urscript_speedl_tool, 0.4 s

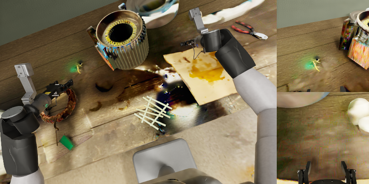R 174 691 568, -13 76 63, 98 0 21, 70. L -452 565 308, 0 60 80, 100 0 0, 70. Camera 719, -15 91 38, 99 16 0

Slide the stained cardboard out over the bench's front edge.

speedl(in_tool([-0.032, 0.000, 0.022, 0.00, 0.00, 0.00]), a=5) # right
rq_move(0) # right
speedl(in_tool([0.000, 0.000, 0.000, 0.00, 0.00, 0.00]), a=5) # left
rq_move(0) # left
